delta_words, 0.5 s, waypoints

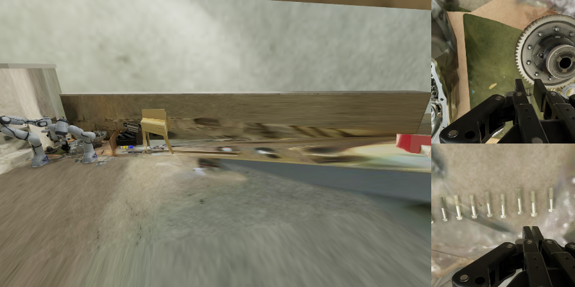R -2106 1145 2597, 9 100 -5, -99 9 -7, 5. L -2391 1015 2754, 0 100 0, -98 0 -19, 17. Camera 1229, 0 36 93, 100 0 0

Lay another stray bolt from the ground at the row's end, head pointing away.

R left 65 down 40 near 44 tipnear 3 ccw 6 tipleft 4 close 5 L right 0 tipaway 0 open 1
